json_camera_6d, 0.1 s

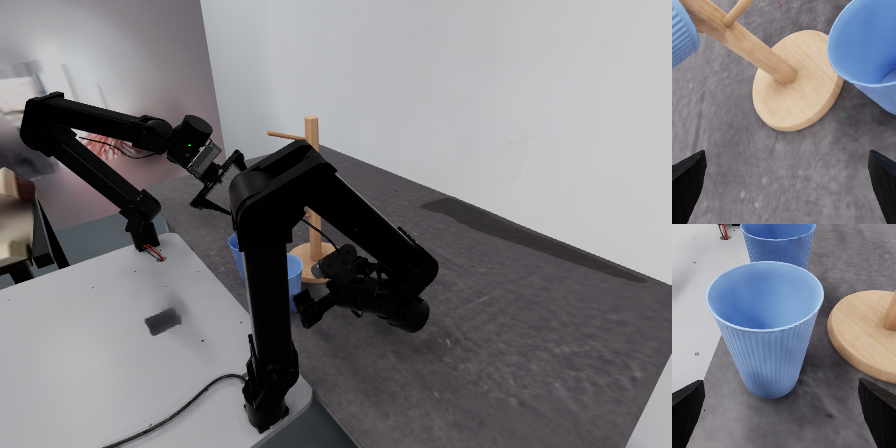R -41 120 684, -64 4 76, 70 -37 61, 87. L -226 -61 869, 78 62 12, -60 79 -16, 88. Camera 554, 0 -86 -52
{"right": {"position": [-0.041, 0.120, 0.684], "rotation": [-0.310, -0.927, -0.211, 0.700, -0.372, 0.610], "gripper": 0.087}, "left": {"position": [-0.226, -0.061, 0.869], "rotation": [0.195, -0.048, -0.980, -0.598, 0.785, -0.158], "gripper": 0.088}}

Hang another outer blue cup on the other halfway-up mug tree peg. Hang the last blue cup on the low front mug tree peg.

{"right": {"position": [-0.052, 0.127, 0.680], "rotation": [-0.323, -0.923, -0.211, 0.679, -0.381, 0.628], "gripper": 0.087}, "left": {"position": [-0.229, -0.050, 0.869], "rotation": [0.150, -0.180, -0.972, -0.622, 0.748, -0.234], "gripper": 0.087}}
